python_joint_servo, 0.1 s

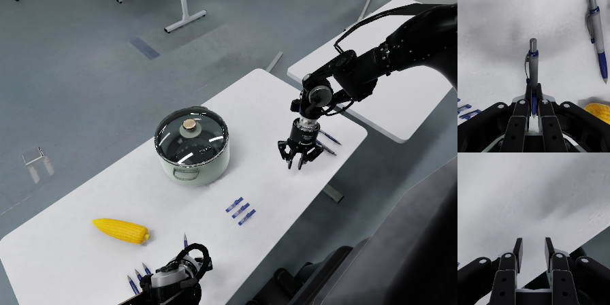R joints 92 -19 -51 69 39 22 -40, 333 -201 68, -17 17 -97, -71 -70 0, 30. L joints -79 41 34 -105 -112 10 -23, 317 233 58, 30 -16 -94, 47 88 0, 8. Camera 166 219 725, 43 -36 -83, -64 -77 0
right.servo_j([1.610, -0.339, -0.882, 1.203, 0.683, 0.382, -0.702])
right.gripper.move(0.030)
left.servo_j([-1.375, 0.724, 0.593, -1.826, -1.956, 0.182, -0.408])
left.gripper.move(0.008)

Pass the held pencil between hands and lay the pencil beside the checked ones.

right.servo_j([1.604, -0.326, -0.983, 1.087, 0.450, 0.626, -0.586])
left.servo_j([-1.317, 0.785, 0.554, -1.797, -2.135, 0.098, -0.500])
left.gripper.move(0.000)
